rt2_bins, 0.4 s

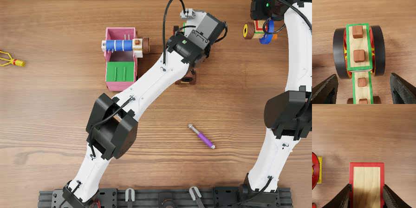R 528 -290 247, 50 -1 -86, -4 -100 -1, 31. L 476 -89 177, 68 -7 -73, -9 -100 1, 56. Camera 20 23 905, 32 0 -95, -2 -100 -1

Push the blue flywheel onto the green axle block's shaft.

0 127 128 129 128 128 128 255 129 128 126 128 127 128 101
